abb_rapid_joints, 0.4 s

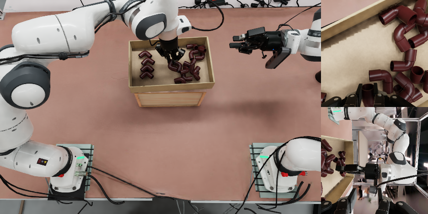R joints -1 -11 2 -144 91 91 135, 426 -244 405, 1 100 -1, 0 1 100, 41. L joints -14 31 -41 -87 12 112 -32, 436 -3 259, -10 -11 -99, -40 -91 14, 23. Camera -55 34 1047, 32 2 -95, -1 -100 -2
T_ROB_R: MoveAbsJ [-1.2,-10.9,2.2,-144.2,90.8,91.3,135.5], vmax, fine, tool0;
T_ROB_R: g_MoveTo 40.6;
T_ROB_L: MoveAbsJ [-13.9,31.0,-41.5,-87.4,12.3,112.2,-32.3], vmax, fine, tool0;
T_ROB_L: g_MoveTo 22.8;

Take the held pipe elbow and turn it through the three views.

T_ROB_R: MoveAbsJ [5.5,-8.4,9.3,-141.6,101.0,100.6,134.8], vmax, fine, tool0;
T_ROB_R: g_MoveTo 40.9;
T_ROB_L: MoveAbsJ [-13.5,17.3,-38.9,-89.4,7.1,108.1,-66.4], vmax, fine, tool0;
T_ROB_L: g_MoveTo 0.2;
